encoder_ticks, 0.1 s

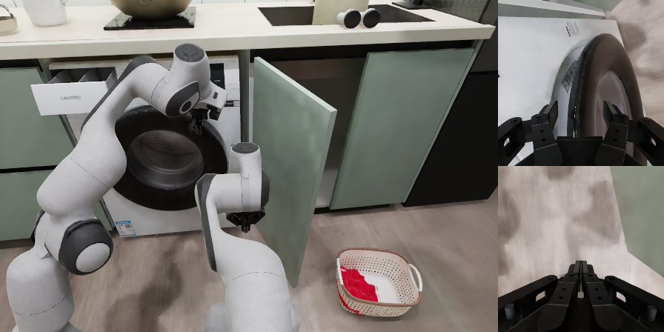R joints -3 -55 0 -147 0 94 -49, 270 -265 415, 3 0 -100, 0 -100 0, 2. L joints -32 15 -17 -53 26 89 25, 530 -145 667, 50 1 -87, -80 39 -45, 54. Camera -336 -197 1157, 78 -10 -62, -13 -99 0
2009,1418,2049,371,2050,3118,1496,2,1685,2219,1855,1440,2345,3061,2338,54

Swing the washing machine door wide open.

2009,1418,2049,371,2050,3118,1496,1,1713,2188,1861,1370,2324,3116,2343,54
